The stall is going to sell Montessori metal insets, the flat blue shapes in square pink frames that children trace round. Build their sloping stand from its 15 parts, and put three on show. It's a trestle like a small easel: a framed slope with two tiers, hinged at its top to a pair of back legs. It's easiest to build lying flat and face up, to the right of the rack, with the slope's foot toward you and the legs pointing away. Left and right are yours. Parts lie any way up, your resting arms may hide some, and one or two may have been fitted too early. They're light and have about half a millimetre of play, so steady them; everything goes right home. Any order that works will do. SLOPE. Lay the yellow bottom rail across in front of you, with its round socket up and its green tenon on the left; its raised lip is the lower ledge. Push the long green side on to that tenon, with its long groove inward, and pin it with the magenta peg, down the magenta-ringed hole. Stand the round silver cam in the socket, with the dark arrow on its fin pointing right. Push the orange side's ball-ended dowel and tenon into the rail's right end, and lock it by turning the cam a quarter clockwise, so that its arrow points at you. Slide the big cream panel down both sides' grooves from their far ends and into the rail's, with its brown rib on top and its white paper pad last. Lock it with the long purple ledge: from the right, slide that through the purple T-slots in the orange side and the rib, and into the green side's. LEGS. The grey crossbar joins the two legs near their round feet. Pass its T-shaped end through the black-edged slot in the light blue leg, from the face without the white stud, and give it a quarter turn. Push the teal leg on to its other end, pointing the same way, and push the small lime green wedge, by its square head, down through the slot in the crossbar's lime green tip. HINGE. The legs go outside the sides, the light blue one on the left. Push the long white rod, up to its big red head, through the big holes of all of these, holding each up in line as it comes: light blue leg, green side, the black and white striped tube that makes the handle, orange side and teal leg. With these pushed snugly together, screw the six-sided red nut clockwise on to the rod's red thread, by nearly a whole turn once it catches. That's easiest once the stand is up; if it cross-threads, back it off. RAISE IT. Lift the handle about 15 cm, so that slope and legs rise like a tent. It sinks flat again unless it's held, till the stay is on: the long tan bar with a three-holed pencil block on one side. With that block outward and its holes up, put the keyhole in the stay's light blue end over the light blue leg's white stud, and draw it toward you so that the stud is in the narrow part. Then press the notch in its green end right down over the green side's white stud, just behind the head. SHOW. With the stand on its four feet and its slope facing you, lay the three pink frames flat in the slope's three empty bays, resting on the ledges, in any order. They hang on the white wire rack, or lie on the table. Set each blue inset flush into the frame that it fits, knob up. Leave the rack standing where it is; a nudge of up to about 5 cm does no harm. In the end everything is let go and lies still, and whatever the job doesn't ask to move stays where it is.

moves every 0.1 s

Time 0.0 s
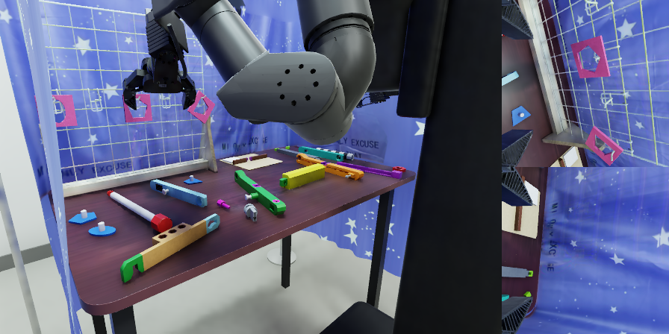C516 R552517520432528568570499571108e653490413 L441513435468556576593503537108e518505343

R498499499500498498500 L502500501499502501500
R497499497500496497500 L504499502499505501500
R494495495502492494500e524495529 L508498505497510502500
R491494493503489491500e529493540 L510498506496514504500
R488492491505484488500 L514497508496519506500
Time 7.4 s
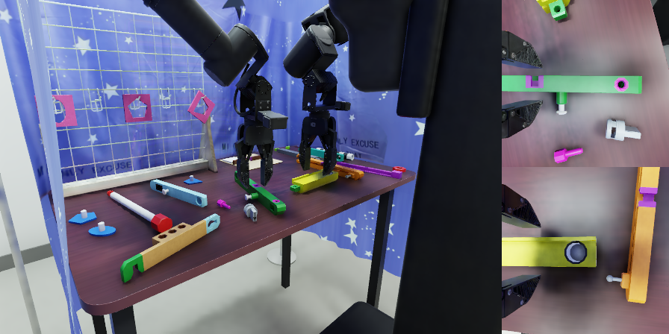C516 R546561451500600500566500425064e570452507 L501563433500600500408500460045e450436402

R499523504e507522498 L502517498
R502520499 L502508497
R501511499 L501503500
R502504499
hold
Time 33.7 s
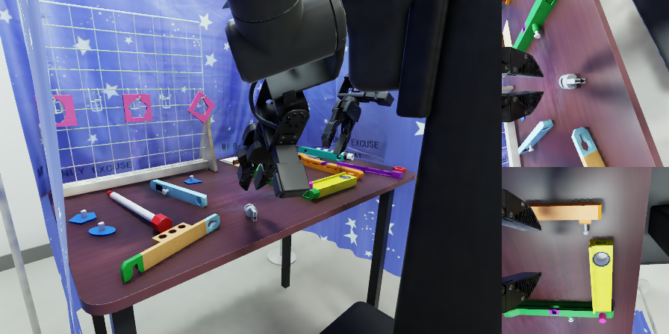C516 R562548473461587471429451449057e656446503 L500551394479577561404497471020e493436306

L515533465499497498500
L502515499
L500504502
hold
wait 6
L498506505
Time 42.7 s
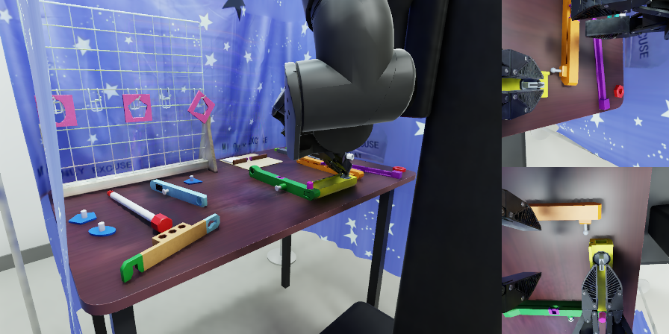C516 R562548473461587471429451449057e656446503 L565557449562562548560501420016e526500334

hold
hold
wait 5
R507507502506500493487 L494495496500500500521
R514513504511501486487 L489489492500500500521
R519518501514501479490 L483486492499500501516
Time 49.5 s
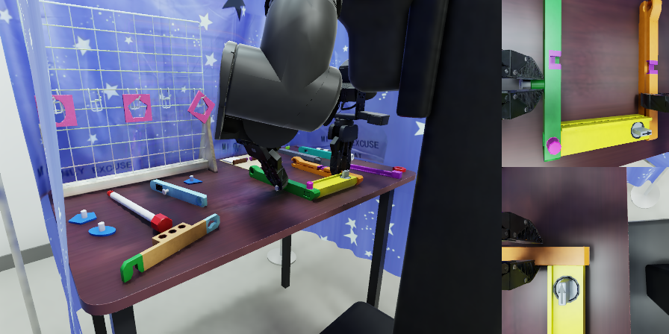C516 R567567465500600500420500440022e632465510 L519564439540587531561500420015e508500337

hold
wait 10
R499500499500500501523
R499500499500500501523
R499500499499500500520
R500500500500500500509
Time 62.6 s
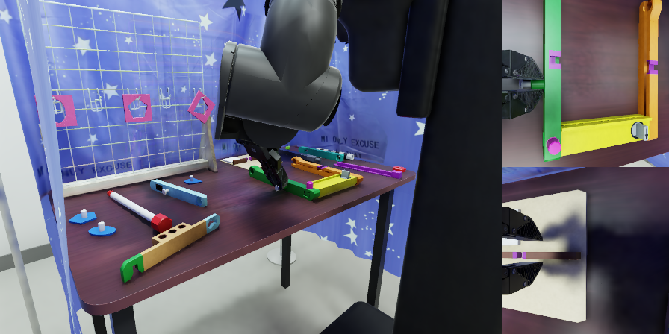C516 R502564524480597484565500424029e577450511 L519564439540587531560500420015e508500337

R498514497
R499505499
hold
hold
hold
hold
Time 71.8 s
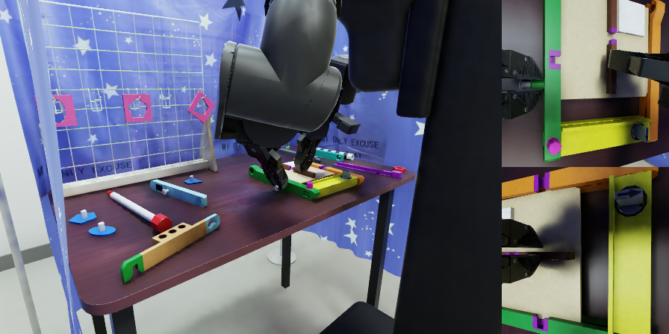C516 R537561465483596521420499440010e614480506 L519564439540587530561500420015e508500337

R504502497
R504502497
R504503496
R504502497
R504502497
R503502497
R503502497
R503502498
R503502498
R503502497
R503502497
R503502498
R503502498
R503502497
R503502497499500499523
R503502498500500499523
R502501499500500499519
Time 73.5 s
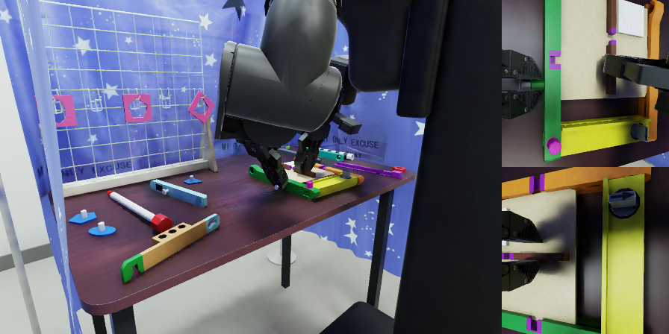C516 R539562464485597520420500440027e613480506 L519564439540587531561500420015e508500337

R499500500500500500508
hold
R498499501
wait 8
R496501504
R492503509
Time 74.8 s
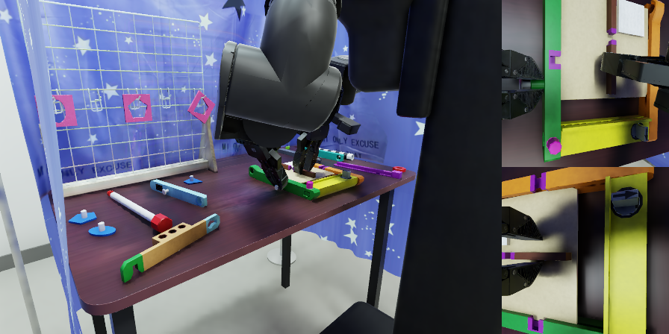C516 R537562465485597520420500440031e613480506 L519564439540587531561500420015e508500337

R494502507
R498501503
hold
hold
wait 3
R501501500499500500469
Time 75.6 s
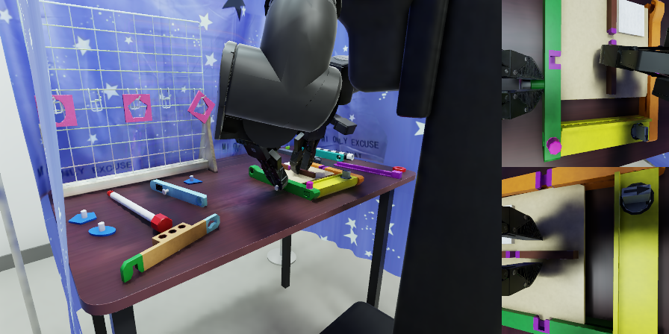C516 R536562466484597520420499440027e612479506 L519564439540587531561500420015e508500337

R501501500499500500469
R503501501500500500478
R501501499500500500491
R501501499500500500491
R501502499500500500491
R502502499
R501501499
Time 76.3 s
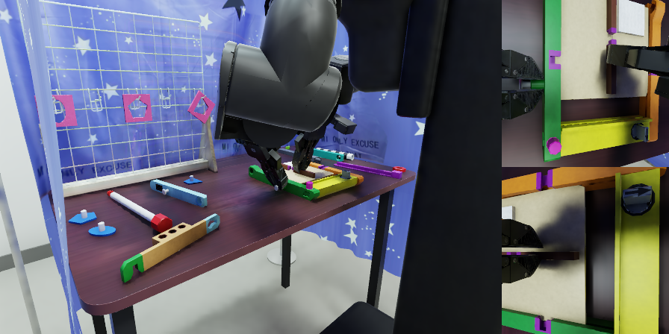C516 R536562467484597520420499440010e613479507 L519564439539587530561500420015e508500337

R501501499
R501501499
R501501499
R501501499
R501501499
R501501499
R501501499
R501501499
R501501499
R501501499
R501501499
R499501502
R497500505
R497500504
R497500504
R498500504
R498500504
R497500503
R498500503
R498500504
R498500504
R498500503
R498500503
R498500503
R498500503
R498500503
R497500506
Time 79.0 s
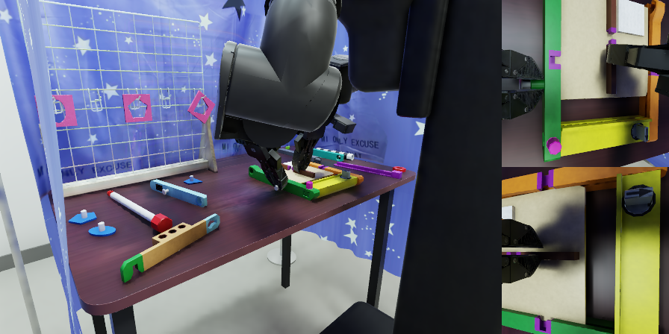C516 R536562467485597519420500439010e612478507 L519564439539587531561500420015e508500337

R497500509500502500491
R497500509
R498500508
R498500507
R498500506
R498500506
R499500506
R499500506
R499500506
R499500506
R499500506
R499500506
R499500506
R499500506
R499500505
R500500505
R501500506
R503500503
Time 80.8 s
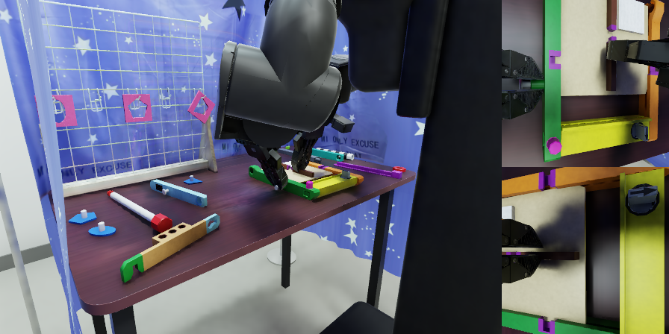C516 R535562468485597519420499440010e613478507 L519564439540587531560500420015e508500337

R505500500
R506500497
R506500495
R506500494 L497501501
R506500493 L497501501
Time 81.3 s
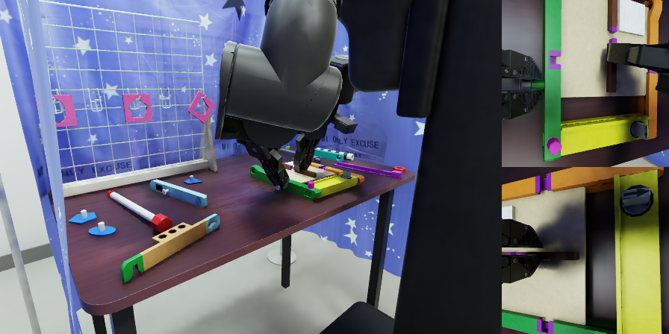C516 R537562467485597520419499441010e614479507 L520564439540586530560500420015e508500337

R504500495 L498501501
R503500497 L498501501
R502500498
R502500498
R502500499
R502500499
hold
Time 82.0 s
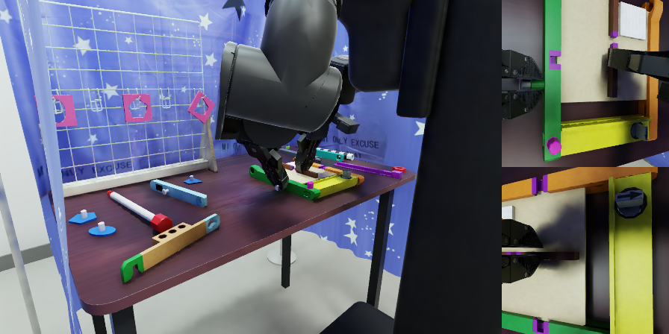C516 R538562466485597520419500441010e614479506 L519564439540586530560500420015e508500337

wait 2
R502500496
R505500493
R506500492
R505499493
R505499493
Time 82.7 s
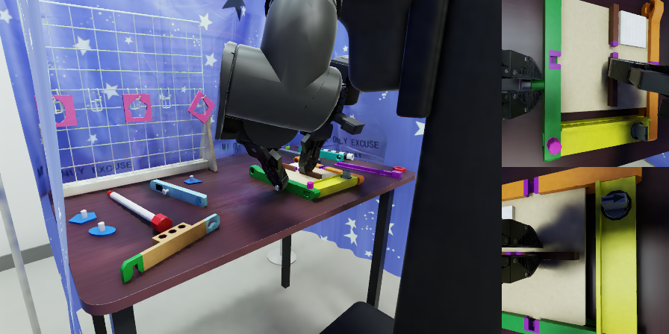C516 R540562463485597520419500441010e615480505 L519564439540586531560500420015e508500337

R506500492
R507500491
R507500490
R505500492e497499501
R504500494e496498502
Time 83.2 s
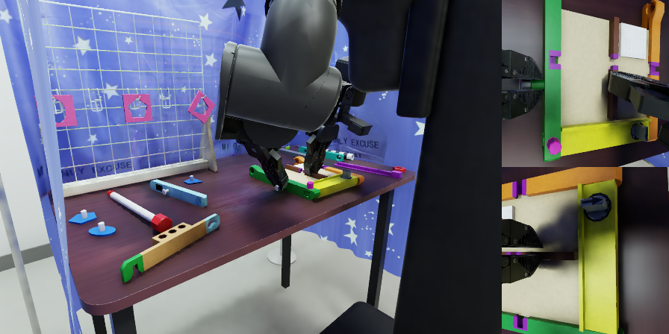C516 R543562459485597520419499441010e615481505 L519564439540586531560500420015e508500337

R502499497
hold
hold
hold
R499500500500499500515
R500500500500499500515
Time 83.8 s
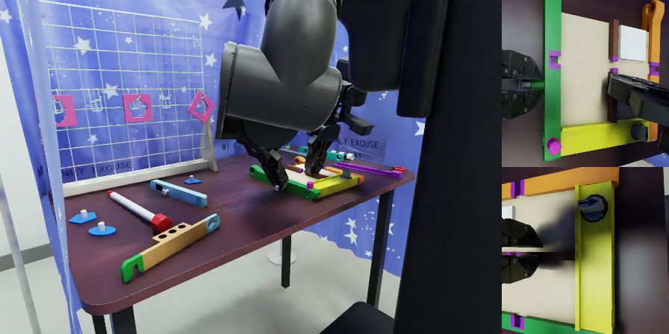C516 R544562458485597520419500441015e615481505 L519564439540586531560500420015e508500337

R499500501500500500513
R499499501500500500506
hold
hold
hold
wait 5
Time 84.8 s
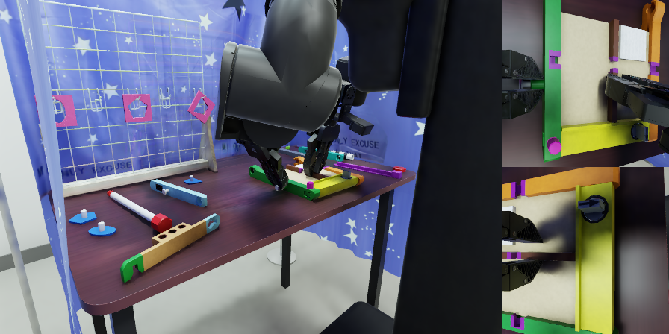C516 R544562458485597520420500441024e615481505 L519564439540587531560500420015e508500337

R501492498500500500520
R502483496500500500520
R502475497500500501515
R502470498500501501506
R511473510499505501500e511481512
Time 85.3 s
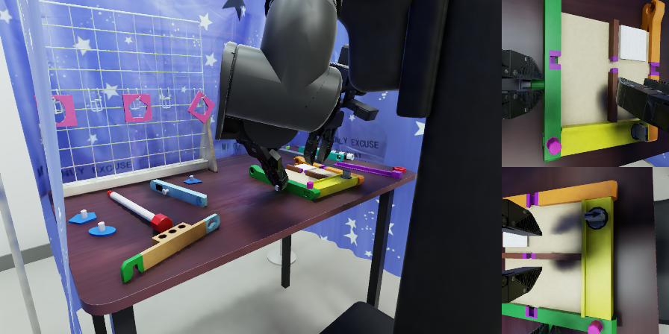C516 R546552457485597519419499442043e618477506 L519564439540587531560500420015e508500337

R520478521497508501500e526472514
R536484538496513500500
R545487547494517500500
R552488553494522499500
R554488555494526499500
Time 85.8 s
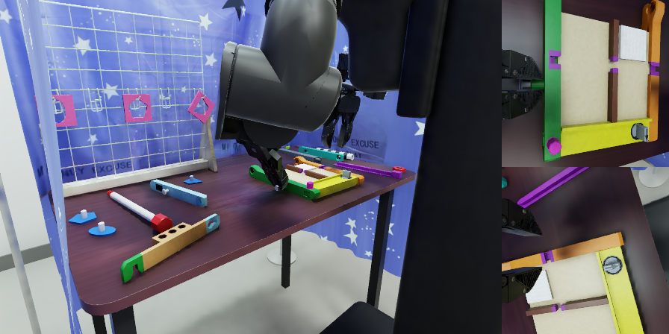C516 R566544476490599512406494467043e646457507 L519564439540587531560500420015e508500337

R551491545494532500500
R547494537496536501500
R537500514496537501500
R529505498495538501500
R526510483493540501500
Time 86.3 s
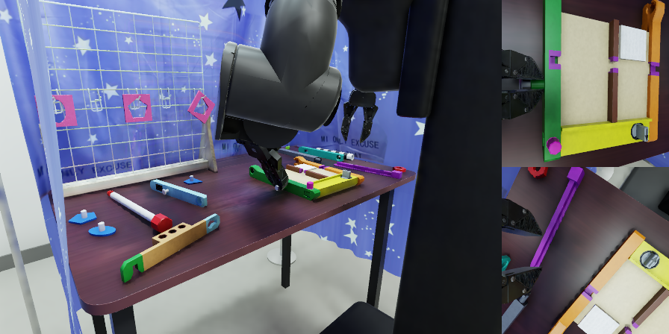C516 R585543488493599509407490535043e664444496 L519564439540587531560500420015e508500337

R527511482494543501500
R526511477494545501500
R527510477494547501500
R527509481496553501500e497524497
R538509480496566499500e507499494
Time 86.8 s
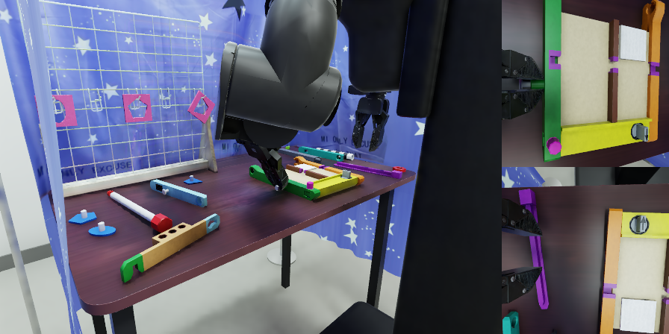C516 R592549481492600504440492579043e661450498 L519564439540587531560500420015e508500337

R549508476495579498500e512472494
R555503473494592497500e515449494
R559498478495602494500e515438493
R561496487497610491500e514433492
R563497496498609487500e513436491
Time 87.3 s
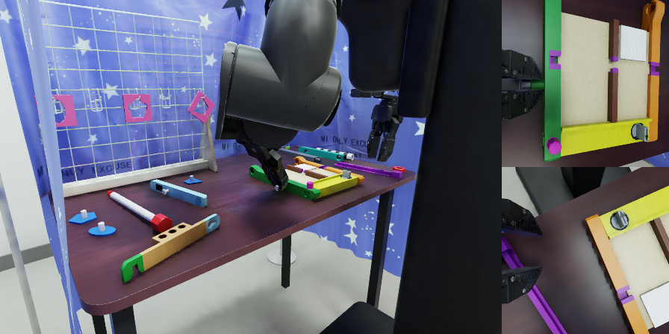C516 R597553467485599495491504600043e664443496 L519564439540587531560500420015e508500337

R567501504498602483500e510443491
R566510511500579481500e507463492
R557516509501554484500e506484493
R533520500500522492500
R510520496499504498500
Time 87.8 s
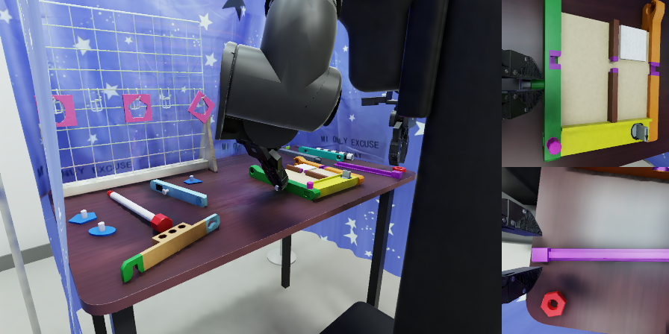C516 R614559469500600501570499571043e667433494 L519564439540587531560500420015e508500337

R501513498
R501505498
R502501498
R502501499
R502501498
R502501498
R502501499
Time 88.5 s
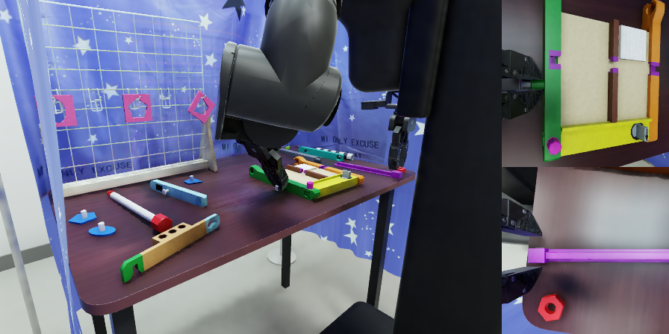C516 R614561468500600501570500571043e667436494 L519564439540587531560500420015e508500337

R501500500
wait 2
R501505499
R501511499
R501516499
R500519500
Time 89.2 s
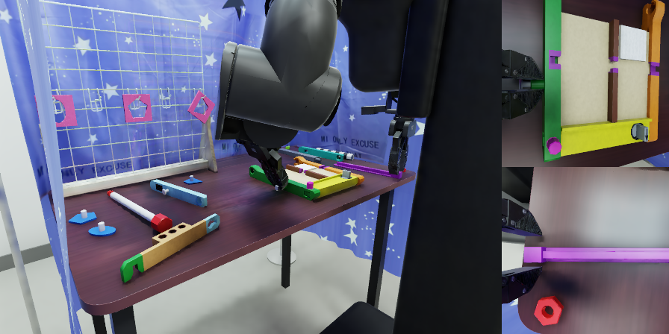C516 R614565468500600501570500571043e667439494 L519564439540587531560500420015e508500337

R500512500
R500504499
hold
hold
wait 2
R499500501500501500460
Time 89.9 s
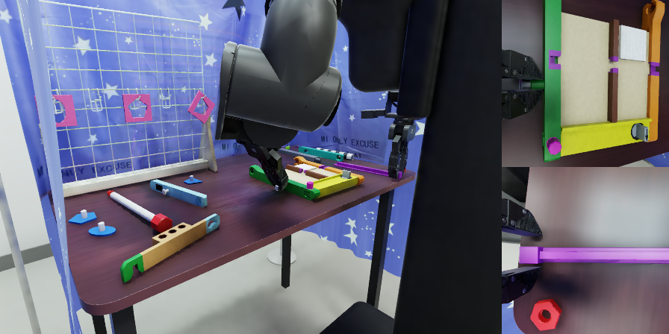C516 R614567468500600500570500571039e667442494 L519564439540587531560500420015e508500337

R499500501500501500460
R499500501500500500467
R500500501500500500480
R500500501500500500479
R500500501500500500479
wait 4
R500488500
R500476500
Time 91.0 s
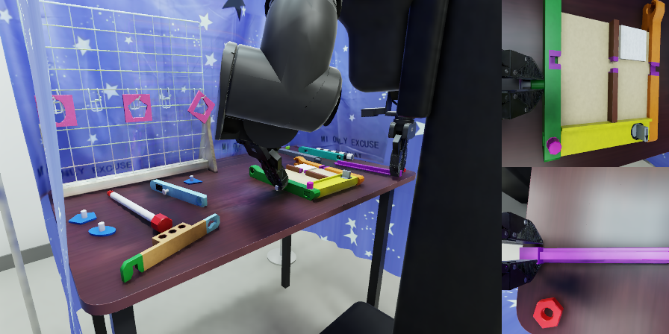C516 R614565468500600500571500571022e667439494 L519564439540587531560500420015e508500337

R498463506500495500490
R497456511500490500490
R493468530501476501490e504474492
R491482543502464501490e504495495
R486492562503456502490
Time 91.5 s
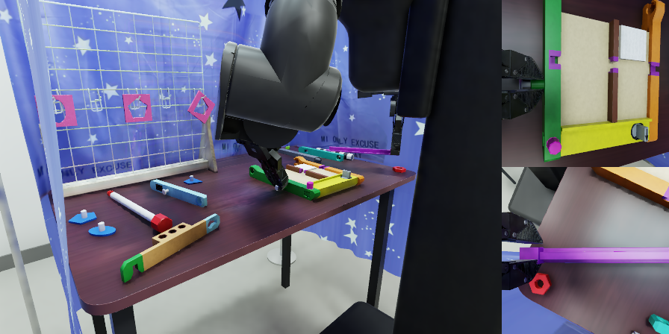C516 R614551479501600497535502594022e668428492 L519564439540587531560500420015e508500337

R484497566502450502490
R485498567503450502490
R487498561501448501490
R492508553500449500490
R497518551500449498490e498504502
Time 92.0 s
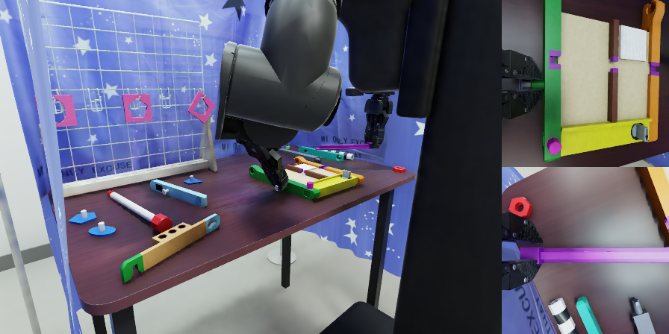C516 R606551505495600501468498595022e666430494 L519564439540587531560500420015e508500337

R505530536500460496490
R510541520500472495490
R507532501498487496490e498528503
R498514490498498498490
R493502495
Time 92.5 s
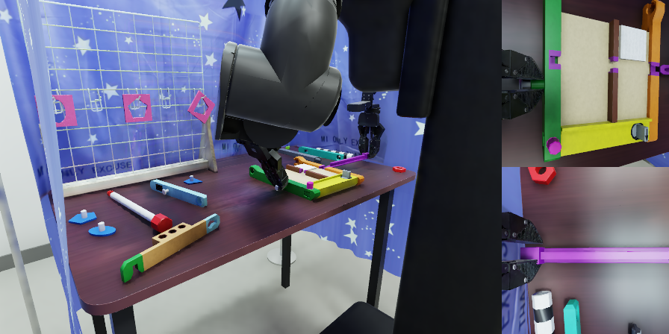C516 R607562512500600500442500581022e665438496 L519564439540587531560500420015e508500337

R495500496
R499500497
R499500498
R499500498
R500501498
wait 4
R499500499
R499500499499500501490
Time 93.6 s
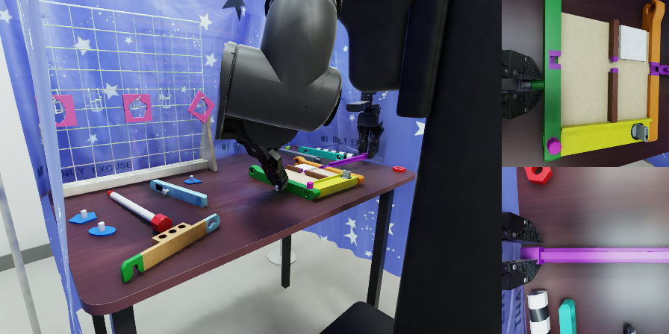C516 R606563511500600500441500581022e665439496 L519564439540587531560500420015e508500337

hold
R502500502
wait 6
R499500499
R498500498
R495500496
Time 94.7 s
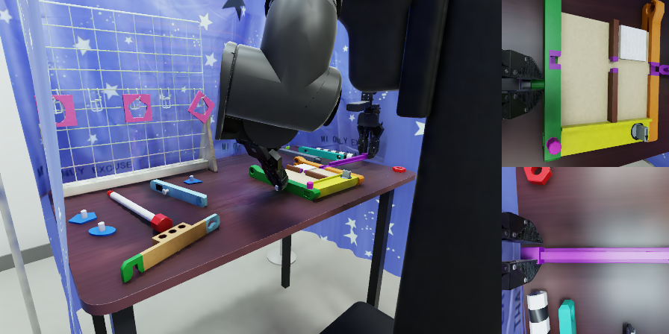C516 R606563511499600499442500581022e665439496 L519564439540587531560500420015e508500337

R492500494
R488500492
R485499491
R484499491
R485499491
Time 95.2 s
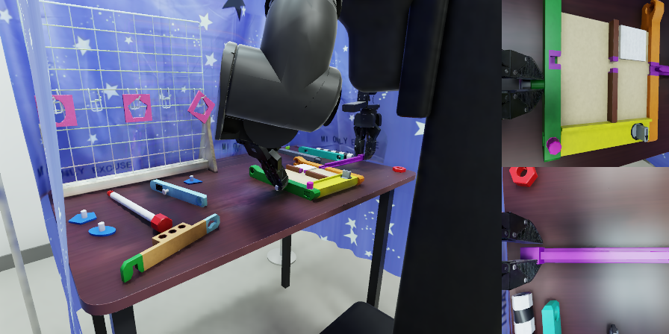C516 R602563507500600499442501581022e664443497 L519564439540587531560500420015e508500337

R488499493
R490499494
R493500497
R496500498
R498499499
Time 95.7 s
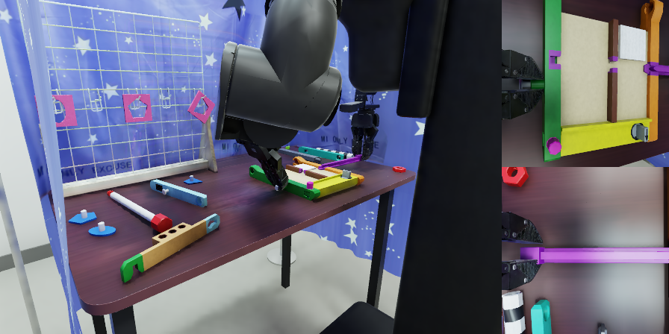C516 R599563505499600499441500581022e663447497 L519564439540587531560500420015e508500337

R498499500
R498499500
R498499500
R498500500
hold
R493499496
R488499492501499500490
R480499486
R475500480500500499490
R475500480
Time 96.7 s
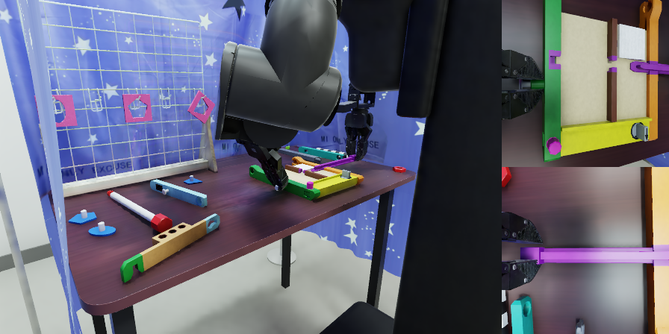C516 R591562500501600501441500581022e659456498 L519564439540587531560500420015e508500337

R476501481
R482501486
R485501487
R484500485
R481500482 L503499500
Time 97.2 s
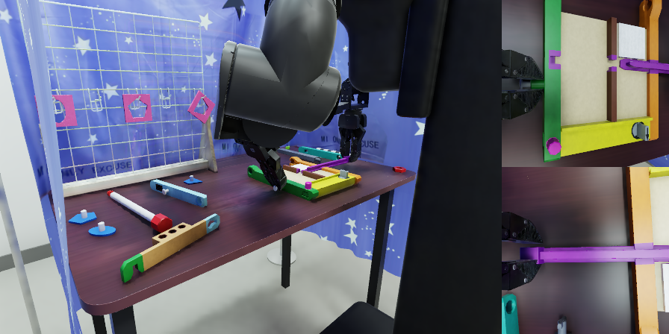C516 R585562498503600503443499582022e653465499 L517565439539587530561501421015e508500337

R478500479498497502490 L504499500
R476500476497496503490 L506499501
R477500475496496503490 L508499501
R478500474496496503490e485511504 L510499502
R479500474496495503490 L511499502501501498490
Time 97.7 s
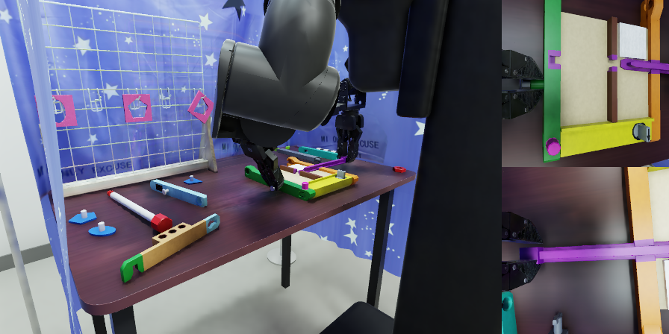C516 R583562497504600505445498584022e649468500 L516565438537588530562501421015e507500336

R480499475495495503490 L511499502501501498490
R480499475495494504490 L512499502502501497490
R481499475495495504490 L512499503502502497490
R481499475495495504490 L512499502501502497490
R482499475495495504490 L512499502501502498490
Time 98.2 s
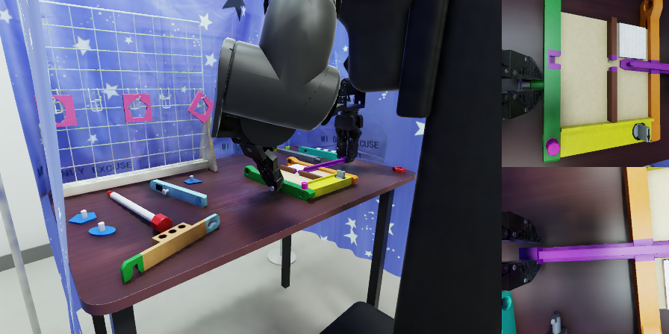C516 R583562497504600506445497584022e648469501 L515565438537588531562501421015e507499336

R482499476495495504490 L512499503
R482499476494494504490 L512499503501501497490
R483499476494494504490 L512499502501501497490
R483499476495494504490 L513499502501501497490
R484499476495495503490 L513499503501501497490
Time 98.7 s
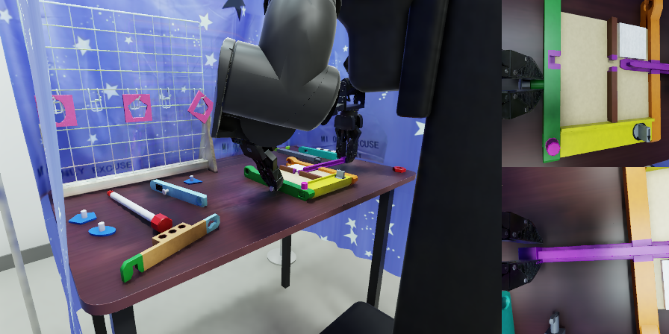C516 R582562497504600506445497583022e648469501 L515565438537588531562501421015e507499336

R484499477495495503490 L513499503501502497490
R484499477495495503490 L513499503501502497490
R484499477495495504490 L513499503501501497490
R484499477495495504490 L513499503501501498490
R484499477495495503490 L513499503501501498490
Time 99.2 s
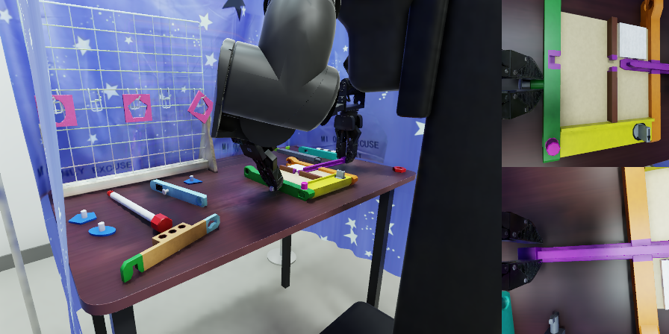C516 R582562497504600506445497584022e648469501 L515565438537588530562501421015e507499336

R485499477495494503490 L513499503501502497490
R485499477495495504490 L513499503501502497490
R485499478495495504490 L513499503502501497490
R485499478494495503490 L513499502502501497490
R485499478494494503490 L513499503501501497490
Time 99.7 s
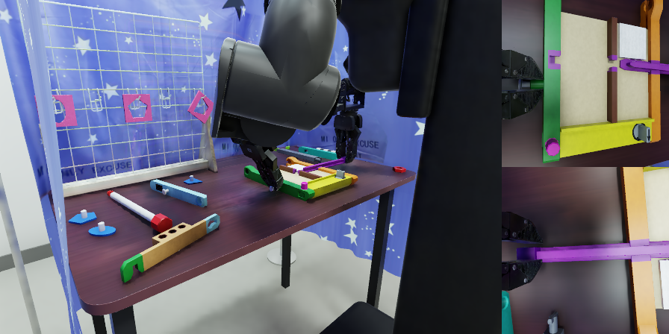C516 R582562497504600505445498584022e648469501 L515565438537588531562501421015e507499336

R486499478495494503490 L513499503501502497490
R486499478495495503490 L513499503501502497490
R487499479495495503490 L513499503501502497490
R487499479495495503490 L513499503501502497490
R487499479495495503490 L513499503501502498490
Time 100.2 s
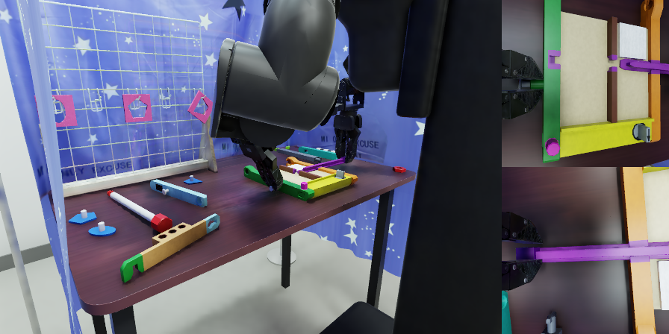C516 R581562496504600505445498583022e648469501 L515565438537588530562501421015e507500336

R487499479495495503490 L513499503501501498490
R487499479495495503490 L513499503502501497490
R487499479495495503490 L513498503502501497490
R487499479495496503490 L513498503501502497490
R487499479495496503490 L513499503501502497490
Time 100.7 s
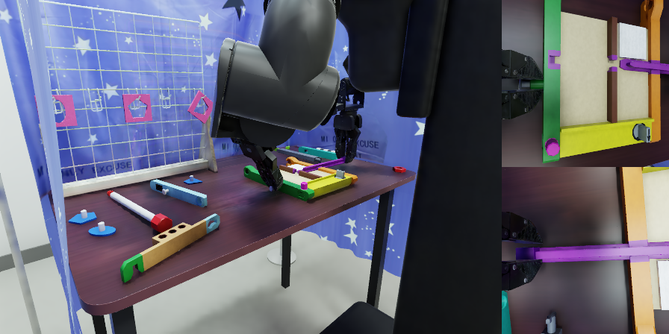C516 R581562496504600505445498583022e648469501 L515565438537588530562501421015e507499336

R487499479496495503490 L513499503501502498490
R487499479496495503490 L513498503501501498490
R500500500500500500490 L513498503501501497490
L513499503502502497490
R502500500 L513499503502502497490
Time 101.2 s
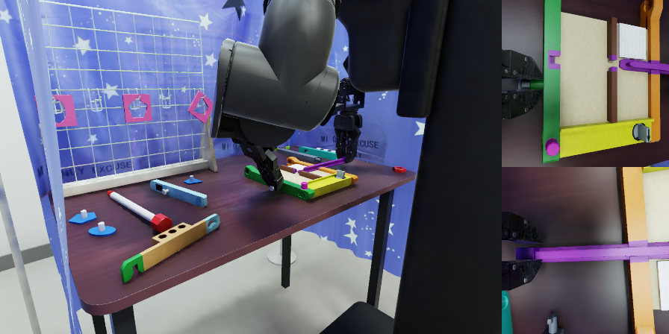C516 R582562497504600505445498583022e648469501 L516565439537587531561502421015e507500336

L512499501501501497490
Re502499499 L511499500
R498500498 L510498500
R498500498 L510498500
R500500500 L510499500
R503500501 L509499500
